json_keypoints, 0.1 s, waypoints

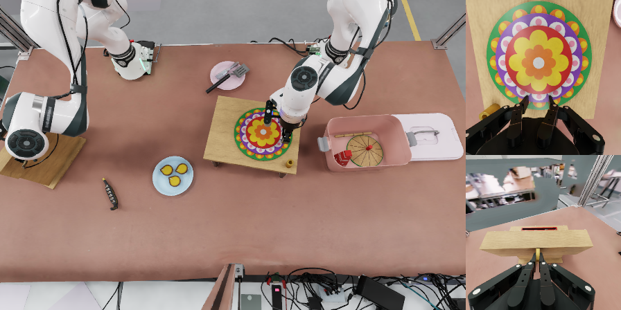R 547 -711 279, -27 -66 -70, -92 39 -1, 9. L 472 224 186, 0 3 -100, -98 18 0, 50. Camera 869 35 1046, -34 -2 -94, 0 100 -2
{"right": {"points": [580.0, -631.4, 363.5, 560.8, -716.2, 279.6, 533.6, -704.8, 279.4]}, "left": {"points": [472.1, 219.8, 306.0, 437.9, 230.3, 186.1, 507.1, 217.6, 185.9]}}

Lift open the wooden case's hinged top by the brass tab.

{"right": {"points": [584.3, -619.7, 348.6, 559.7, -705.0, 267.3, 541.1, -697.4, 267.4]}, "left": {"points": [472.8, 219.6, 305.7, 438.8, 229.9, 185.9, 507.5, 217.2, 185.7]}}
